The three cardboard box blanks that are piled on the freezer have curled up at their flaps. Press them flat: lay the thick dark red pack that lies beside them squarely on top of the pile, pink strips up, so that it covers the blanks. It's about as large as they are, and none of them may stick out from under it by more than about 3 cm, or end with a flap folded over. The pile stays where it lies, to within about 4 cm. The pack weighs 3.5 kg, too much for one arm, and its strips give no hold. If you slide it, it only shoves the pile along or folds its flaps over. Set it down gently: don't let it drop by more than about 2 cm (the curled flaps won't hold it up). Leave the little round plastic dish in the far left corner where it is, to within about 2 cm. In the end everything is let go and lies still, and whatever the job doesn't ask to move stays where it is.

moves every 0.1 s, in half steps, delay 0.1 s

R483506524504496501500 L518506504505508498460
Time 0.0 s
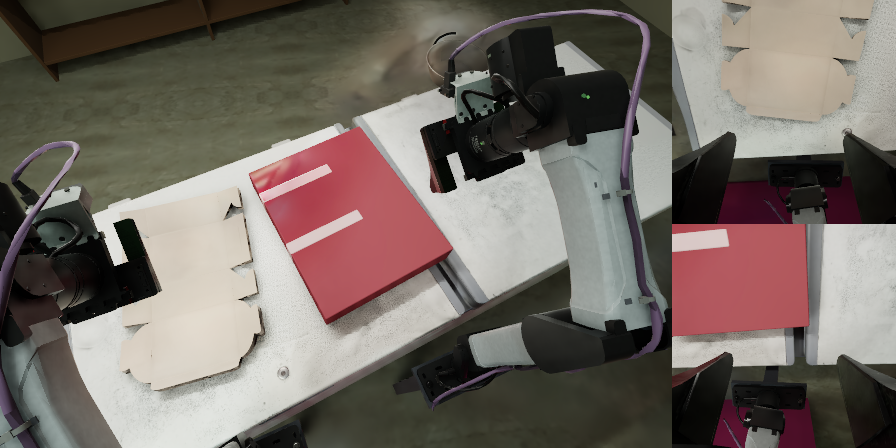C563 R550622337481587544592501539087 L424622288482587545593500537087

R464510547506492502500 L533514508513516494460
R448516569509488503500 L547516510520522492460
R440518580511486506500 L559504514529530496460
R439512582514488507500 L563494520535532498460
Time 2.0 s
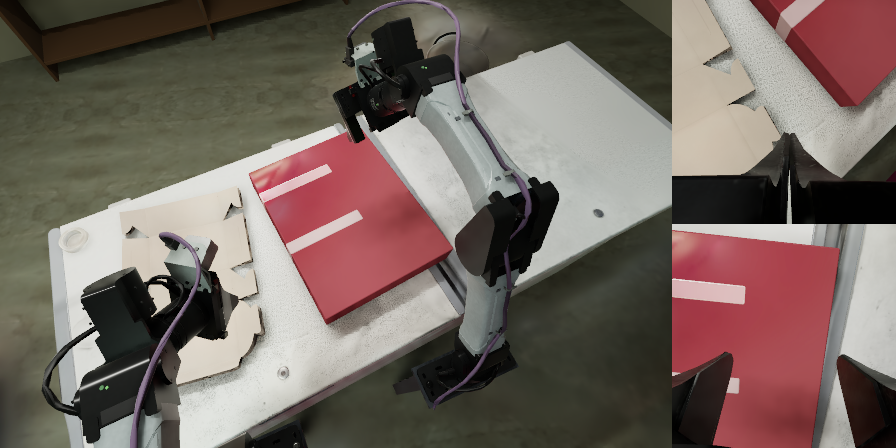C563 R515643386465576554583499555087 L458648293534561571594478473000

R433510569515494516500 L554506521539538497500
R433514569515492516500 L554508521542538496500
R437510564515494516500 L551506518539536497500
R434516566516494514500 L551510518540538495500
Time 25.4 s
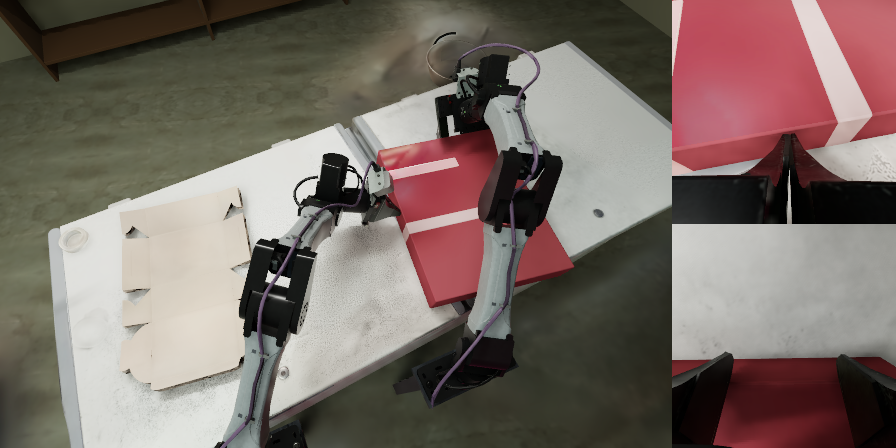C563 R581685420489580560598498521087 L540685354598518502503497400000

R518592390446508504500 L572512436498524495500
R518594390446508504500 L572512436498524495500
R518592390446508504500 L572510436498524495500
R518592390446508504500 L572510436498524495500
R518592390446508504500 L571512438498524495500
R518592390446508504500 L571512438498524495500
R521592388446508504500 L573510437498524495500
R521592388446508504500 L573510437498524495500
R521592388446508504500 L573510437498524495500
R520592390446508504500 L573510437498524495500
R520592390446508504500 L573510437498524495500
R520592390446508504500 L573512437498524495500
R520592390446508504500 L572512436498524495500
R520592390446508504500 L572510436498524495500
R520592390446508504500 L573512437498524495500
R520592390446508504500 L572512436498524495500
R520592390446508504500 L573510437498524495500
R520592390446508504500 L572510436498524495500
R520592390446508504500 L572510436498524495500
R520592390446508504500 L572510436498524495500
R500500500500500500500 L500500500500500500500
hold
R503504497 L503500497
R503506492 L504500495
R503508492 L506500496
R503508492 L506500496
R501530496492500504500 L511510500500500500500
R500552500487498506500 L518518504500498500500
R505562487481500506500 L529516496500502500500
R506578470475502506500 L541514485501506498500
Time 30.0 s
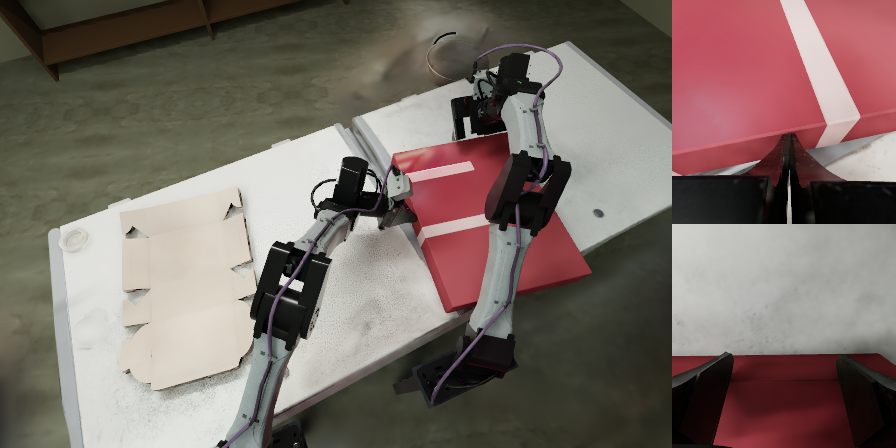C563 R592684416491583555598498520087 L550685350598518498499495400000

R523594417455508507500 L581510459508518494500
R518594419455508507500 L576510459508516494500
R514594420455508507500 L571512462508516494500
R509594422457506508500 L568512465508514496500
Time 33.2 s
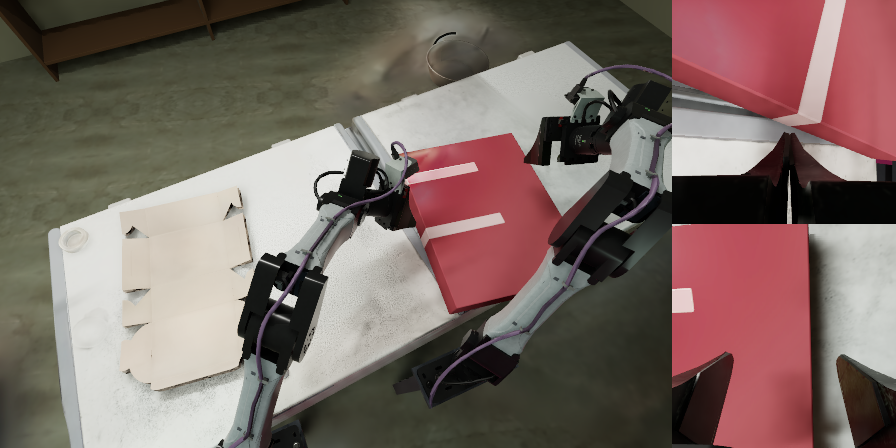C563 R624665381480575563598513515087 L546679344587545518543447427000

R509480433506498519500 L479458516485478501500
R512478426508498520500 L481462517494482500500
R513478422507500522500 L483466519498486499500
R512482419509502522500 L483470517501488498500
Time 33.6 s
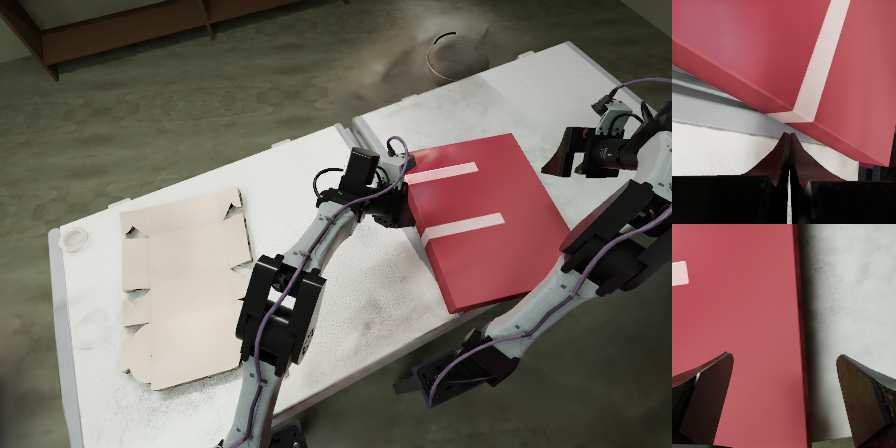C563 R630663370478573565598519511087 L546677344586548519548441434000

R509484422508504524500 L483472517503490499500
R504488423510504527500 L483472517503490499500
R504488423509506529500 L484474515503492499500
R501490420511506529500 L487482512503494499500
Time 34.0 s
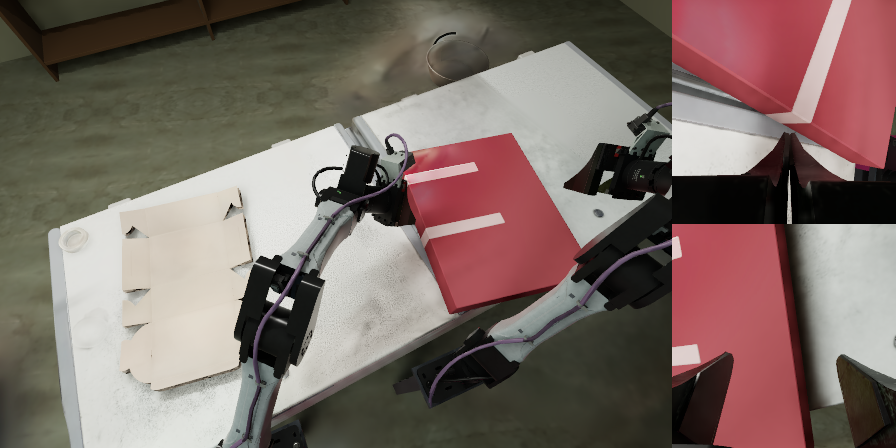C563 R638661358478570568596526505087 L545675345585548521549441436000

R498492423510508531500 L491492507
R496494422512510532500
R495496424513512534500 L502504501
R490498433513512534500 L503504499
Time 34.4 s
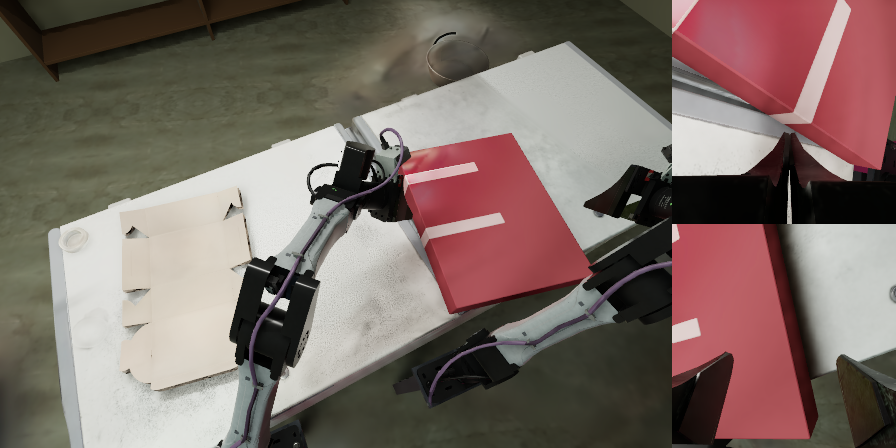C563 R644662344477566571593536496087 L543673346585547524550441437000

R490502433514514537500 L503504499
R488510432515516541500 L503504499
R482512449514512539500 L503504499
R482524449514514543500 L502504501
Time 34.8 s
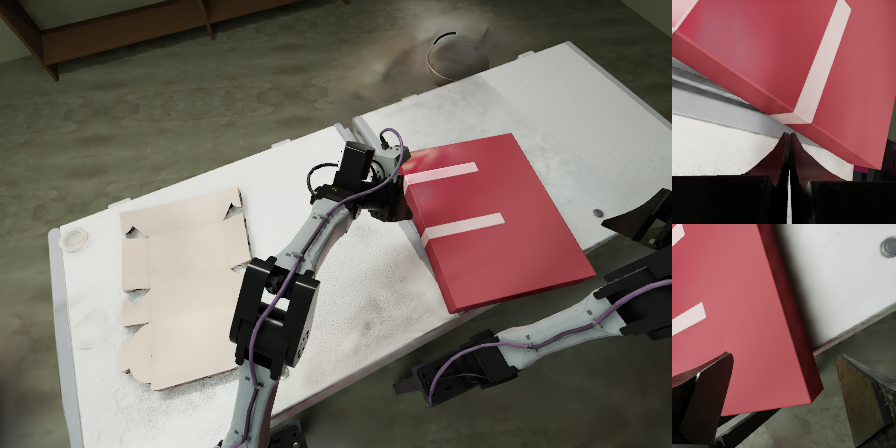C563 R648661331478561576588546487087 L543673346585547524551441437000

R482536449515516548500 L503504499
R482550445516520557500 L503504499
R484556439516524561500
R478556448518524562500 L503504499
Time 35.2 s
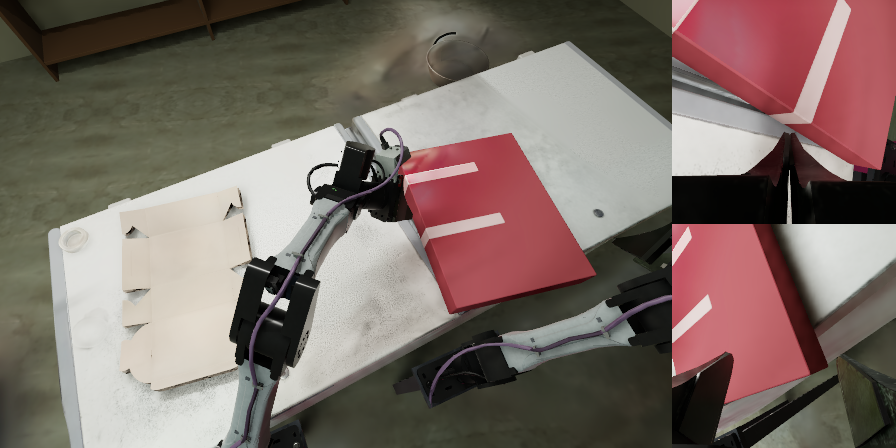C563 R650665320478555580578559480087 L543673346585547524551441437000

R473554456518522562500 L502504501
R470552466520522562500 L502504501
R470554472520522562500
R466556477520522564500
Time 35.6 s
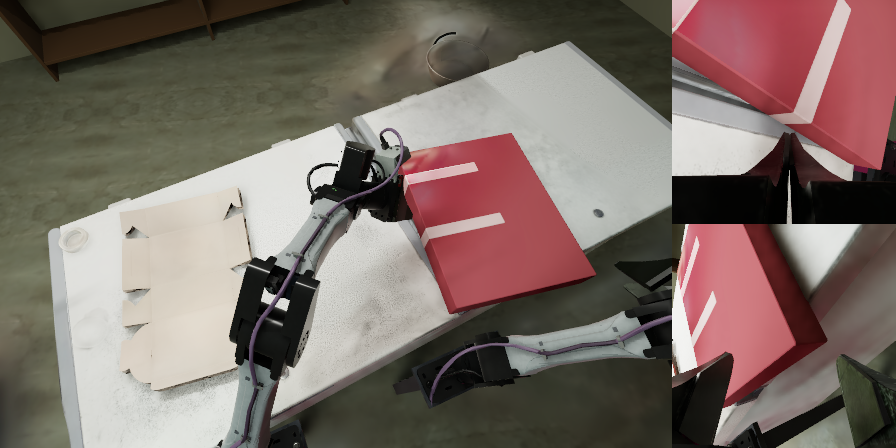C563 R650673310477547585560576474087 L543673346585547524551441437000

R464556481518520564500
R462554487518518564500
R464546494517516559500
R465538498515516554500
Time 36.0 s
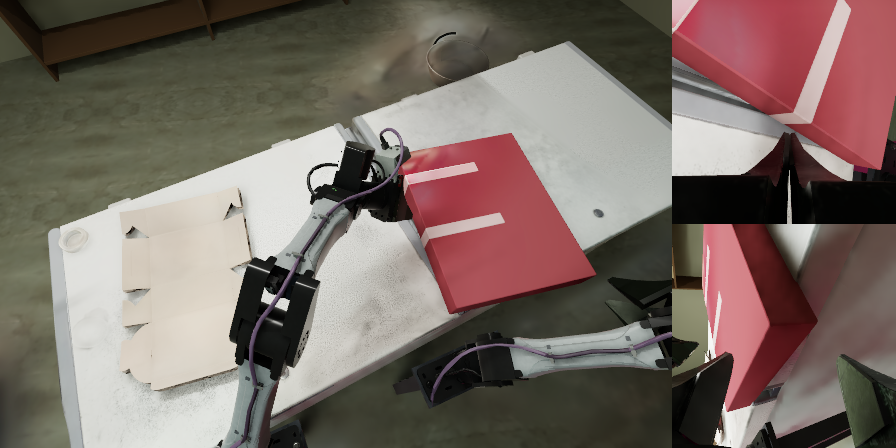C563 R648683305475538589540588473087 L543673346585547524551441437000

R469518504512512543500
R470512506512510538500
R474512508512510538500
R472516507511510540500
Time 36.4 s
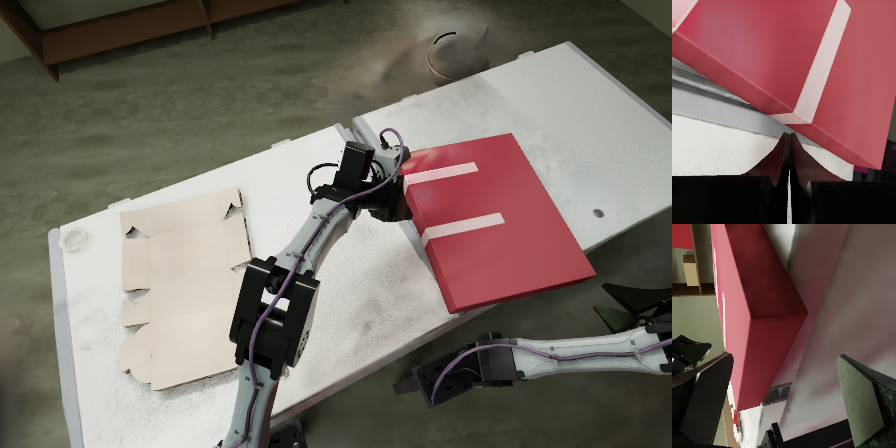C563 R646688304474534590529592474087 L543673346585547524551441437000

R475518506509510539500
R475514506510510538500
R476510506510510538500
R476512506510510538500
